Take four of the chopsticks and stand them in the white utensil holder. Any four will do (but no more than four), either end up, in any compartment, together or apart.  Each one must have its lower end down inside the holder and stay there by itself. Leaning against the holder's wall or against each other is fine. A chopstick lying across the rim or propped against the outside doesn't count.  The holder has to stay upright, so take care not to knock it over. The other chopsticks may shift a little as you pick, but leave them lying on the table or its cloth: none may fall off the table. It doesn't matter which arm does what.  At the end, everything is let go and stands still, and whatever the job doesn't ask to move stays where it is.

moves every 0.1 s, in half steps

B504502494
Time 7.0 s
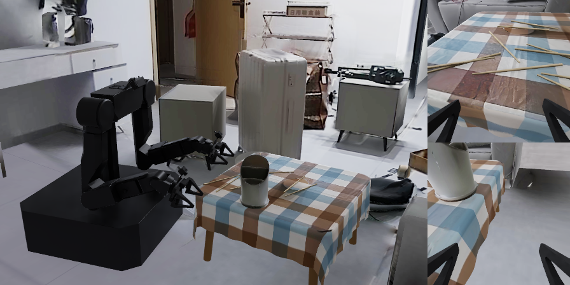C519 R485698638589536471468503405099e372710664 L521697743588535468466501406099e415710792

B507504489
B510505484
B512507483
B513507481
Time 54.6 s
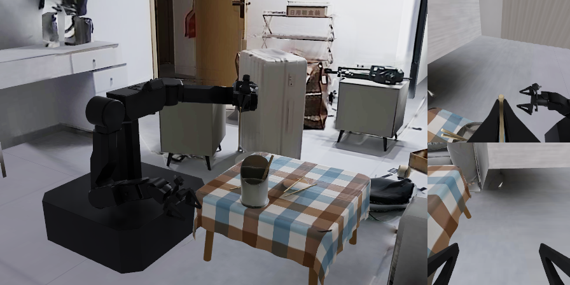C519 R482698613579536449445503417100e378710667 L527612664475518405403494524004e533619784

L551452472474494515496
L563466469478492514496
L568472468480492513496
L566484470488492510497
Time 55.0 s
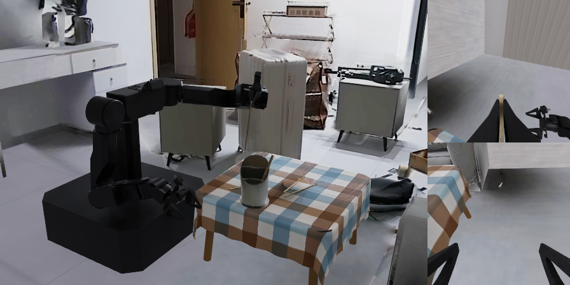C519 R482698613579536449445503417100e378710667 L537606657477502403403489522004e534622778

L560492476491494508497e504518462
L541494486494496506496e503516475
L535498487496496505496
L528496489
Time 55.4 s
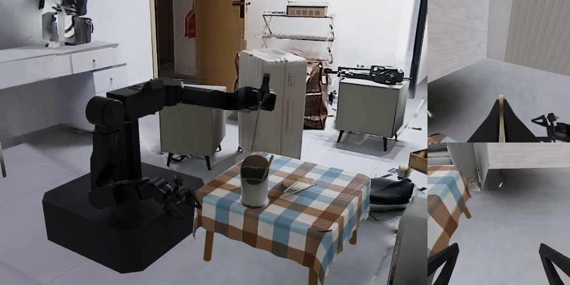C519 R482698613579536449445503417100e378710667 L544606654479498402403487521004e535624773

L530498488
L519494493
L516492495
L514492496
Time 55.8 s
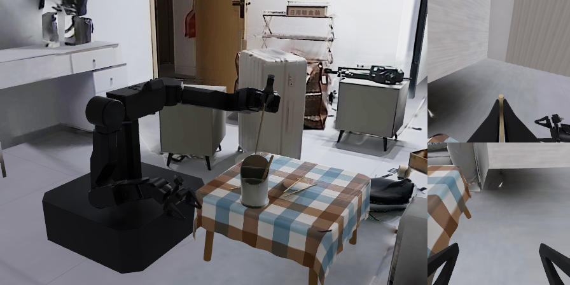C519 R482698613579536449445503417100e378710667 L548607652479497402403487521004e535624770

L516492492
L515490493
L515492493
L513494494
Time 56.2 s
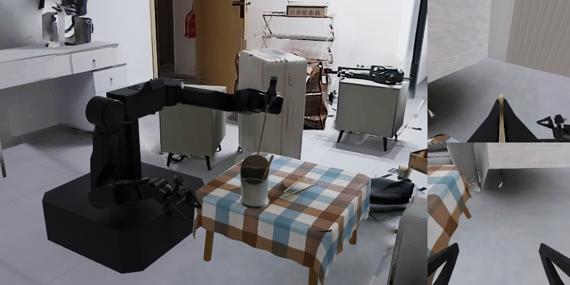C519 R482698613579536449445503417100e378710667 L551608651480497402403486521004e535624768

L509492496
L506490498
L503488501
L500488500
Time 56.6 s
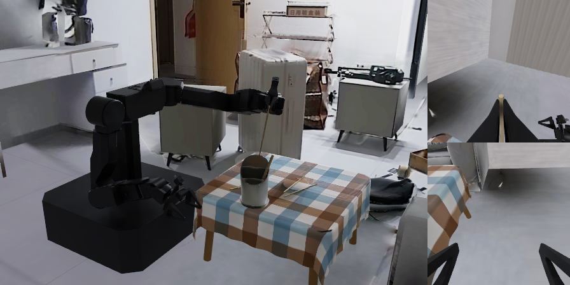C519 R482698613579536449445503417100e378710667 L552609651480497402403486520004e535624767

L499486498
L499486498
L499488498
L498488501
L498488501
L498488501
L498488501
L498488501
L498488501
L498488501
L498490501
L500494500
hold
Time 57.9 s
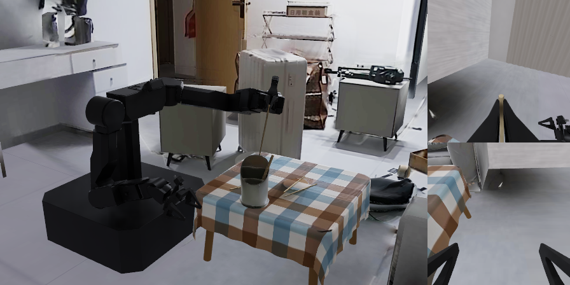C519 R482698613579536449445503417100e378710667 L552608651480497402403486520004e535624767

hold
L498514501
L497530499
L496558500
L494582502
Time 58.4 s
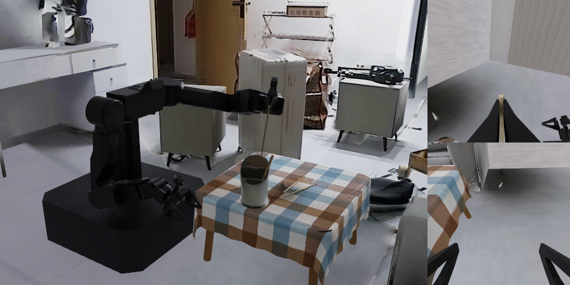C519 R482698613579536449445503417100e378710667 L552611650481495402403489520004e535626767

L492590503504500507496
L488586503503502505496
L490582506
L493584507
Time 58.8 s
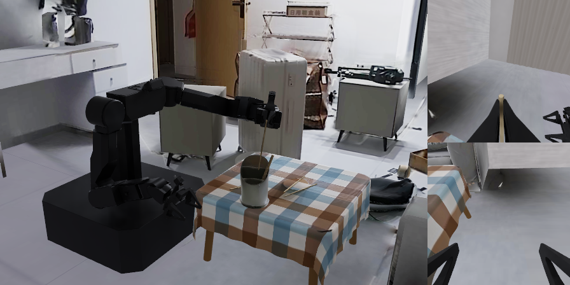C519 R482698613579536449445503417100e378710667 L550624650480495402403489521004e534633768

L492592505505500504496e488556508
L490588506e488556508
L492566505500500507496
L489556502
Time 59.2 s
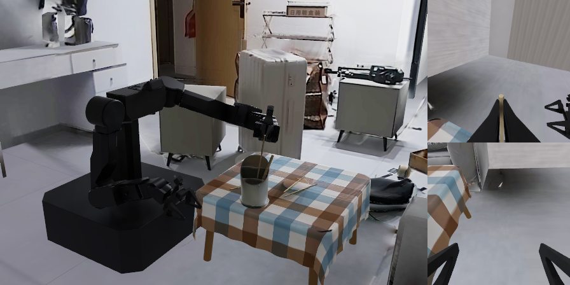C519 R482698612579536449445503417100e378710667 L549638651480497402403489520004e533641769

L490550499
L490554499
L492546498503500505496
L493538500
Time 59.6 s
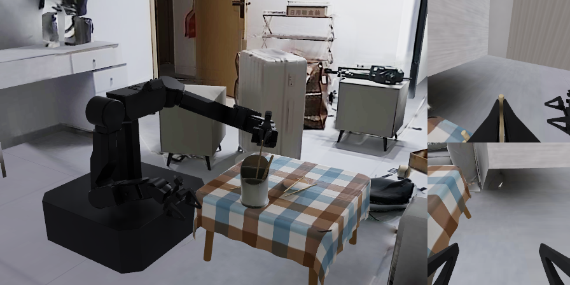C519 R482698612579536449445503417100e378710667 L547643650479496402403489521004e532644769

L493534500
L493538500
L493536500
L496534500
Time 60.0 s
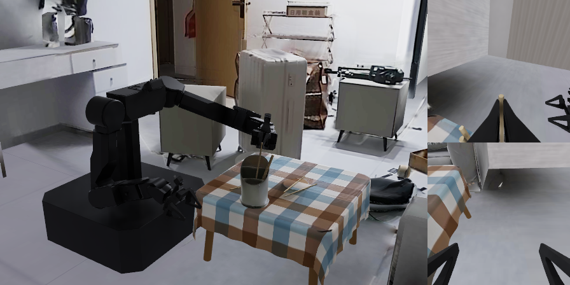C519 R482698612579536449445503417100e378710667 L546645650480496402403489521004e532645769

L497534499
L497536499
L496534500
L496530500
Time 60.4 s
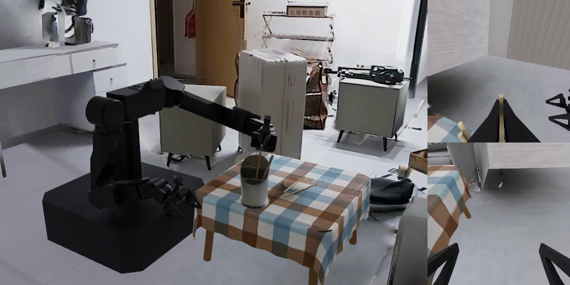C519 R482698612579536449445503417100e378710667 L546647650480496402403489521004e531646768

L498526501
L498524501
L497524499
L496522500
L496522500
L496522500
L496522500
L496522500
L496522500
L496522500
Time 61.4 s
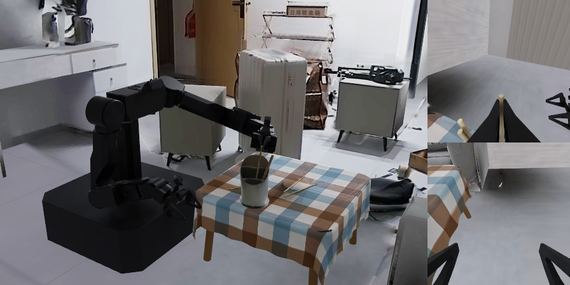C519 R482698612579536449445503417100e378710667 L546649650480496402403488521004e531646768

L496518500
L500508500
hold
hold
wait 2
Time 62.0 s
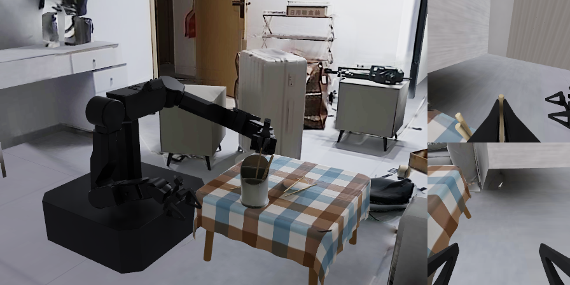C519 R482698612579536449445503417100e378710667 L546651650480496402403487521004e531647768

L500500500500500500526
L500500500500500500526
L500500500500500500519
hold
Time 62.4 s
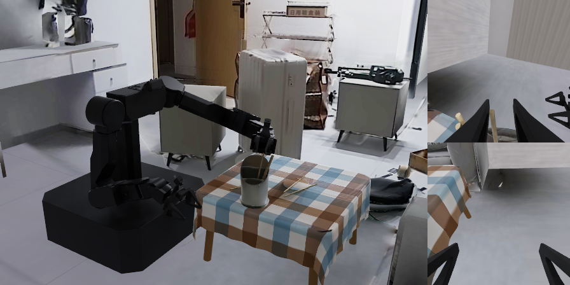C519 R482698612579536449445503417100e378710667 L546651650480496402403487521028e531647768

hold
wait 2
L501494521500500500505
L504490540500500500505
L508492568511500498500
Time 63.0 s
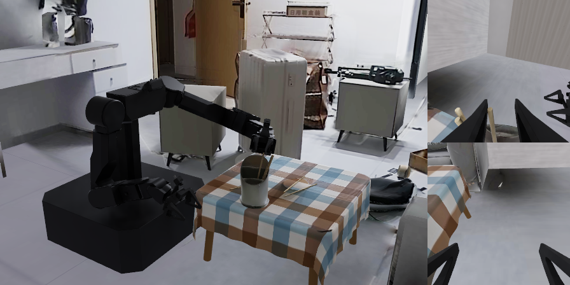C519 R481698612578536449445503417100e378710667 L546652653479498402403487521032e531647771

L510494586520500494500
L505488578516500492500
L495490563522502490500
L486496559530506488500
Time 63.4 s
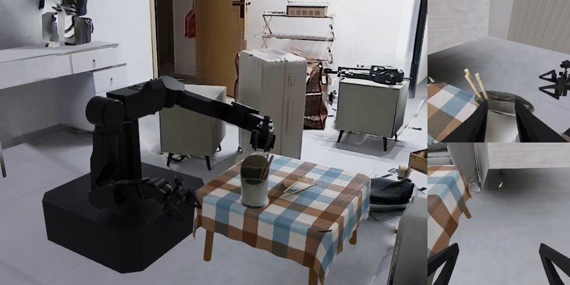C519 R482698613579536449445503417100e378710667 L546656668479518404403486519032e530642784

L488490560532506484500
L494486558532502484500
L487494554532504487500e495462541
L481502552532506487500e494468535
